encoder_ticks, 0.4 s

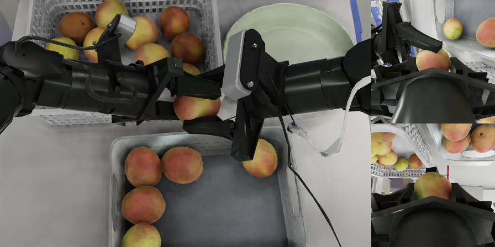R joints 18 100 -69 70 52 -104, 335 -2 154, 15 84 -52, -99 14 -6, 50. L joints -19 100 -68 -72 52 21, 338 3 155, 16 -85 -49, 6 51 -86, 60. Camera 3 1 726, 47 2 -88, 1 -100 -2
2255,3185,1266,2846,2642,861,50,1827,3188,1270,1230,2645,2290,60

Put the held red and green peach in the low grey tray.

2256,3147,1290,2807,2617,902,46,1883,3141,1279,1271,2697,2254,75
